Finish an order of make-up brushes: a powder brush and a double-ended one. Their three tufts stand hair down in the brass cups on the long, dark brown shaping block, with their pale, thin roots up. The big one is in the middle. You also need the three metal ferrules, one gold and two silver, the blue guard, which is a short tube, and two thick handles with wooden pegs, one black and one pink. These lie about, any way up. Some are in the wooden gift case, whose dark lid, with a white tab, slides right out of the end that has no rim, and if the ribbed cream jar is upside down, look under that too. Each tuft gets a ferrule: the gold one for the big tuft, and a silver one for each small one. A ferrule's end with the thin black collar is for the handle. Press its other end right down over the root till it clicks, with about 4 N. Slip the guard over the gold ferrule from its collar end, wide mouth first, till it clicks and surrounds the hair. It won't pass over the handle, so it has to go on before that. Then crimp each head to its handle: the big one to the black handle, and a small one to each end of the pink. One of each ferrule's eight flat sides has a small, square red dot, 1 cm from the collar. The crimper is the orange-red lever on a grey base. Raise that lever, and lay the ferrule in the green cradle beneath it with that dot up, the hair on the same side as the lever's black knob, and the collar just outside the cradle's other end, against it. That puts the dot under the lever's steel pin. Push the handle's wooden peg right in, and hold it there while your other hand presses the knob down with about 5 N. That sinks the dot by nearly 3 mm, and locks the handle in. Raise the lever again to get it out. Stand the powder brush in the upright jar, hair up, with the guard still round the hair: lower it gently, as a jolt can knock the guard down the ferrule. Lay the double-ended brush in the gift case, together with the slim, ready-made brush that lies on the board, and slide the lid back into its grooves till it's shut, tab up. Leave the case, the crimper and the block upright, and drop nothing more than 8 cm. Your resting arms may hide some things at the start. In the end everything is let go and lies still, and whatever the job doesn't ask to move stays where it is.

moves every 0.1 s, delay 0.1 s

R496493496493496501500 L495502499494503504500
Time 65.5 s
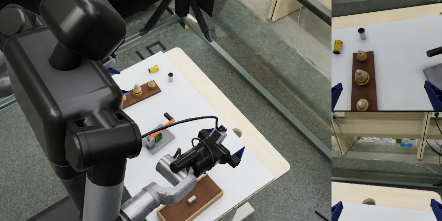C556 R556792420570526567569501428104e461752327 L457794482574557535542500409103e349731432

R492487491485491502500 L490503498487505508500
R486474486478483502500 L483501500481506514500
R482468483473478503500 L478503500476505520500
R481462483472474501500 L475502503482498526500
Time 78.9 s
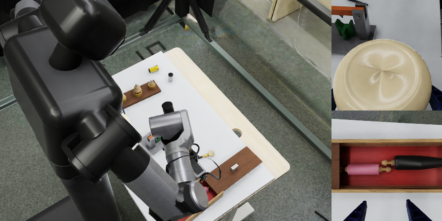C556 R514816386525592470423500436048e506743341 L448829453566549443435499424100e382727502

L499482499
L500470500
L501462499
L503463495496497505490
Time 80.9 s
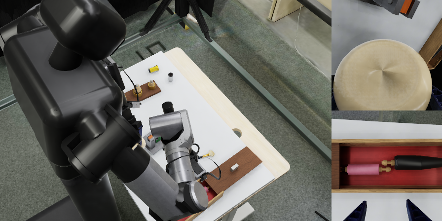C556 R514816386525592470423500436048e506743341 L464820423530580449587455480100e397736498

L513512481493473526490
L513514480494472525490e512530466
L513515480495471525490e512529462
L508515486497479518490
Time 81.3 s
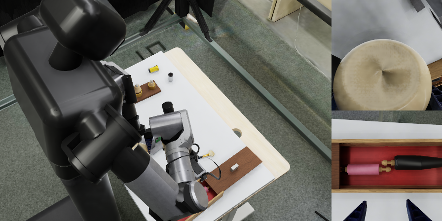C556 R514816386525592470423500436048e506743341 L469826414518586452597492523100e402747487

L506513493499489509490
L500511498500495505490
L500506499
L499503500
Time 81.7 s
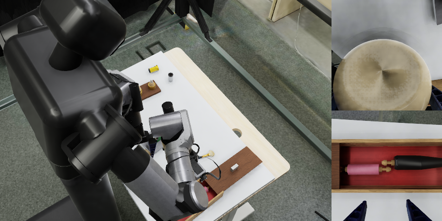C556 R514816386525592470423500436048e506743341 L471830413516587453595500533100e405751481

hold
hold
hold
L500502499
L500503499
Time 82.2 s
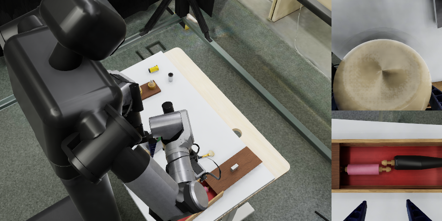C556 R514816386525592470423500436048e506743341 L471830413516587453594500533100e405751481

L499504499
L499504499
L499504499
L499504499
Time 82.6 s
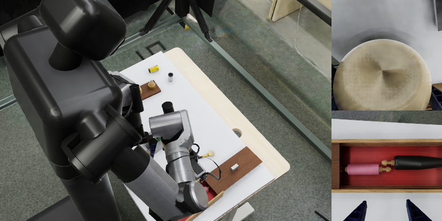C556 R514816386525592470423500436048e506743341 L471832413516587453594500533100e405751480

L499504499
L499504499
L498504500
L500500500
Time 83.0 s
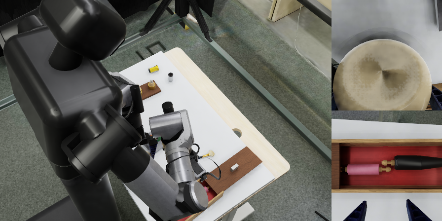C556 R514816386525592470423500436048e506743341 L472832412517586452594500533100e405751480

L500500500500500500490
hold
hold
hold
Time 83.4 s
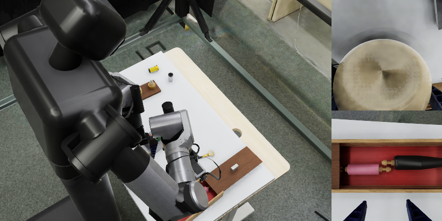C556 R514816386525592470423500436048e506743341 L472832412517586452595500533100e405752480

hold
R500500500500500500540 L499500501500500500514
R500499500500500500540
R492492504504502502540 L497489506
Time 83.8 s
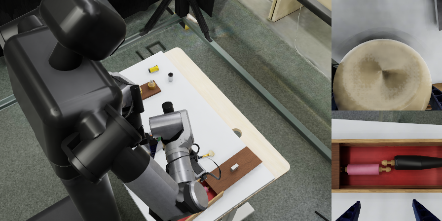C556 R514816386525592470423500436082e507742340 L472832412517586452594500533102e404751481

R485484508508504503522e513487492 L496479511
R470486515516507507509e509486479 L494468523502503499500
R460489522523508510500 L492460531504506498500
R450495523526510514500 L492469545510516495500
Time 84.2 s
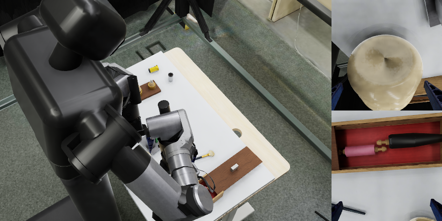C556 R503811393514599490417506445103e506739333 L468821421515588454596499529102e403746488

R448500524526511515500 L491481553515526492500e502475529
R449505522525511516500 L491486558516529493500e504474526
R449509521524511517500 L490486556515528495500
R460515515518509515500 L491486558515529496500
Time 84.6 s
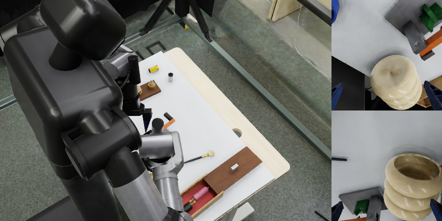C556 R482812405493595529408505461103e495738317 L464814444508595469598487486102e403734500

R469519510512507512500 L489486557515530497500
R482518505507505507500 L490486558514530499500
R488515502504502505500 L489487557513531501500
R495508500 L492489550511526501500
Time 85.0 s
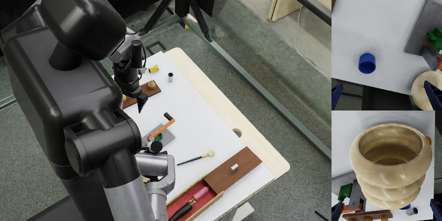C556 R474819408484589543405499467103e486738311 L459809468500599487580492441102e405723508

R498503499e494503500 L492490541509521502500e498487506
Re494503500 L494493528506514502500e498493503
L498496519504508501500
L499498510502504500500
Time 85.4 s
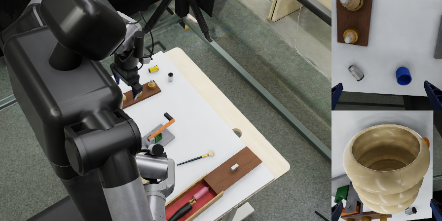C556 R473819408484589543405498468103e485738311 L457806481496600496564500423102e405718511

L500499504
hold
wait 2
R499505502
R498510505
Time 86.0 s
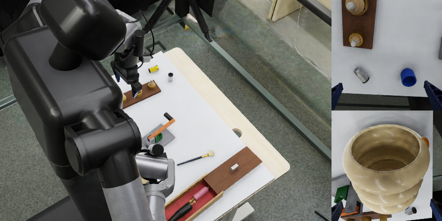C556 R473820408484589543405498468103e485739312 L456806481496600497564500423102e405717511

R497515508
R497517509
R496517508
R497516508
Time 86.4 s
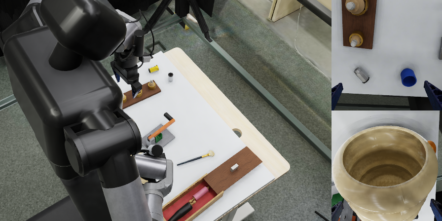C556 R471827412484589543405498468103e483742315 L457806482496600497564500423102e405717511

R498514507
R499512506
R499508504
R499505503
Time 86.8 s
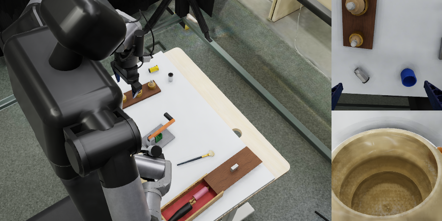C556 R471832414483589542405498468103e482745318 L457806482496600497564500423102e405717511

R500502502
hold
hold
hold
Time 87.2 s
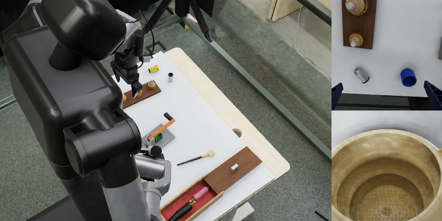C556 R471832414484589543405498468103e482746319 L457806482496600497564500423102e405717511

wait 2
R500500500500500499460 L500500500500500500460
R500500500500500499460 L500500500500500500460
R499500500500500500460 L500500500500500500460
R499500500500500501460 L500500500500500500476
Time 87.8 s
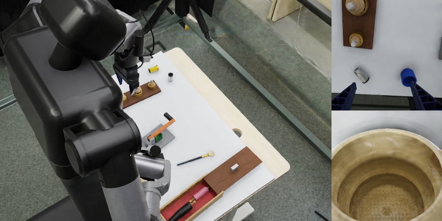C556 R471832414485589543405499467099e482746319 L457806482496600497564500423057e405717511

R499500500500500501460 L500500500500500500488
hold
hold
hold
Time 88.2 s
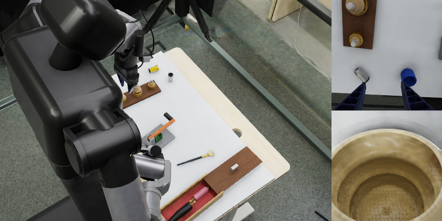C556 R471832414484589543405498467099e483745319 L457806482496600497564500423045e404717511

hold
R503491502501498498490 L503504511501491499500
R506483504503495495490 L507507521502481497500
R518484514508485487490 L511512536503467495500
R529490521511477480490 L515516544503459493500
R535495524512474476490 L514518549502456492500
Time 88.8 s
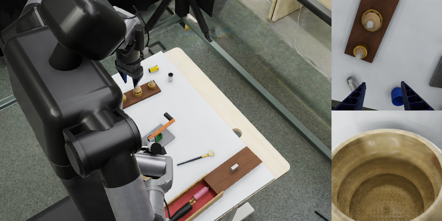C556 R478827419490587549416519450099e488744320 L462810495505600501590496457045e401718510

R535497523511474474490 L514518547500455491500
R535499523509475473490e518498513 L513518546499454490500e487518490
R534500523508475473490 L513519542498454489500e489522487
R534500524507476472490 L510519536495455489500
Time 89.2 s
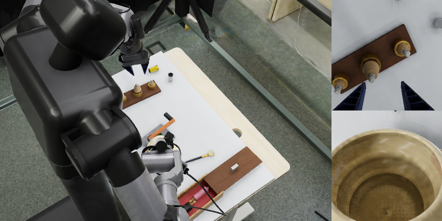C556 R492826429503580559456554429099e497742325 L469817514518598507595481524045e396723507

R536500523507476471490 L509518534494456488500
R535502523505477470490 L508519531493456487500
R535503523504478469490e505505517 L507520527491456487500
R532502525503479469490 L506519523490457486500
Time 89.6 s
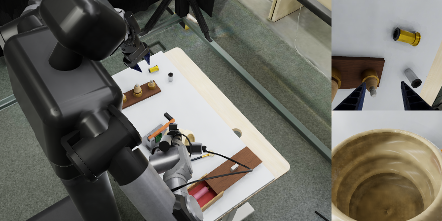C556 R507827438515571568512567427099e502742332 L474824527530595512555472578045e393732501

R535503524502481468490 L505518521489457485500e498528475
R534503524501481468490 L503519517487458485500e500529473
R534505523500482468490 L503520516486458484500
R535506523499484466490 L502517513487465486500
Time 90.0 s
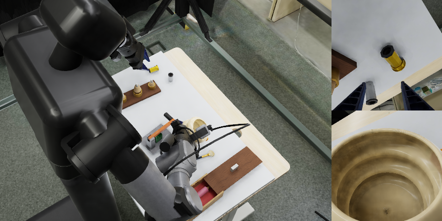C556 R522828448527560575562549439099e501746340 L477831535542589518492483598045e393741493

R535507523498485466490 L500514509488472488500
R534510521497487466490 L500509507492480491500
R536513520496488466490e451525541 L500507503495487495500
R522516509497495481490 L500504500497494498500
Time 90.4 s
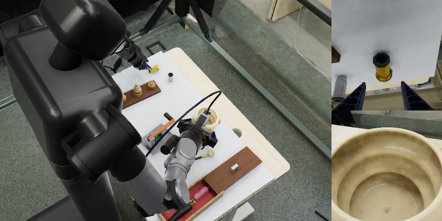C556 R536830459536546581590505457099e492753352 L477835539547586521461498592045e394746487

R513518498499501494490e471509527 L501502499
R505514495
R502507497
R500503499 L502500499
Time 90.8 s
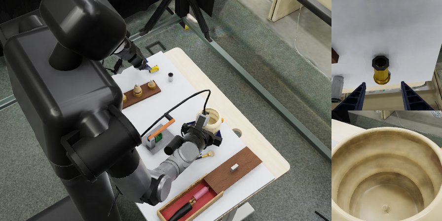C556 R539835458539545580590499456100e482756361 L477836539547586521460499592045e394746487

L502500499
hold
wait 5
R500501500
R500503500
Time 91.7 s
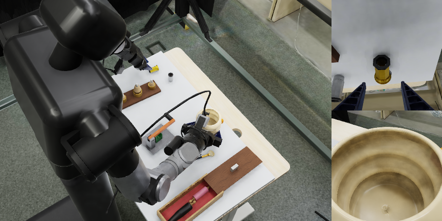C556 R539835458539545580590500456100e481756362 L477836539547586521460500592045e395747487

R500505500
R501504500
R501503500
R501503500
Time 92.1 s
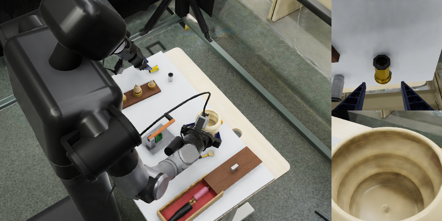C556 R539837458539545580590499456100e481756364 L477836539547586521460500592045e395747487

R501502501
R500500500
R500500500
hold
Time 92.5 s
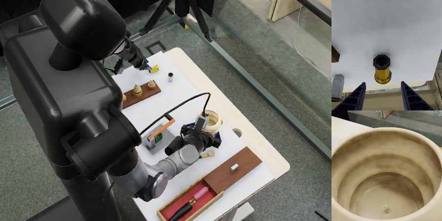C556 R539837459539545580590500456100e480756365 L477836539547586521460500592045e395747487

hold
hold
L503505501
L506510502
L509515502
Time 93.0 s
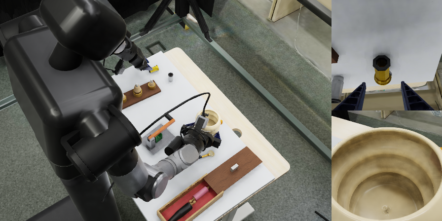C556 R539837459539545580590500456100e480756365 L479837539547586521460500592045e398747487

L509517504
L507514503
L503510503
L501505501
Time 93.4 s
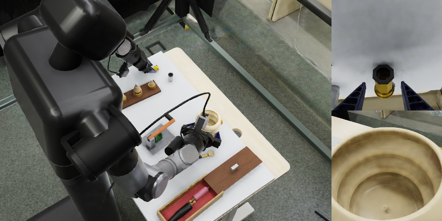C556 R539837459539545580590500456100e480756365 L482843540547586521460500592045e405747487

hold
hold
hold
R500500500500500500514 L500500500500500499460
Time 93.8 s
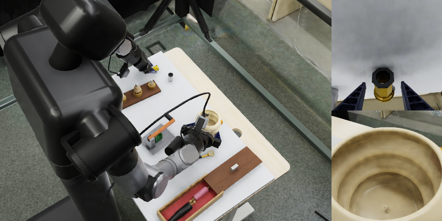C556 R539837459539545580590500456100e480756365 L482843540547586521460500592045e406747487

R500500500500500500505 L500500500500500499460
L498501500500500500470
L498501500500500500480
L498501500500500500480
